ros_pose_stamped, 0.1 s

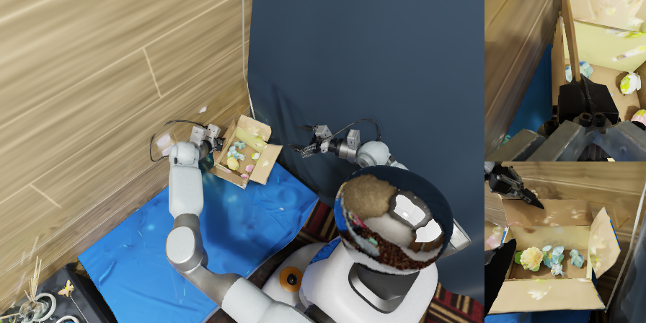R 428 -333 297, 93 25 -25, 27 -96 3, 92. L 669 -196 182, 16 -77 -62, -97 -25 5, 1. Camera 97 290 1234, 36 -37 -86, -72 -69 0
right_pose: {position: {x: 0.4276, y: -0.3326, z: 0.2973}, orientation: {x: -0.782, y: -0.115, z: -0.608, w: 0.073}}
right_gripper: {position: 0.0922}
left_pose: {position: {x: 0.6693, y: -0.1959, z: 0.1816}, orientation: {x: 0.719, y: -0.542, z: 0.329, w: 0.284}}
left_gripper: {position: 0.0012}

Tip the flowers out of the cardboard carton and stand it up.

left_pose: {position: {x: 0.6554, y: -0.1931, z: 0.2159}, orientation: {x: 0.713, y: -0.545, z: 0.332, w: 0.291}}
left_gripper: {position: 0.0000}
